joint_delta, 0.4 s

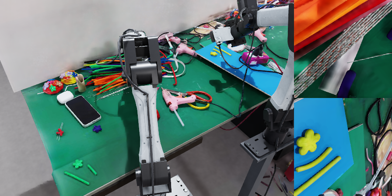R joints -18 91 62 -18 -9 -100, 420 -341 138, 70 -6 -72, 71 -5 70, 20. L joints -21 135 110 -57 3 19, 453 52 14, 11 -10 -99, -64 -77 0, 6. Camera -327 428 756, 64 -35 -68, -48 -88 -1

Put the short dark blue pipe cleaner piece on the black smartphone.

R500500500500500500501 L507469563426504507494
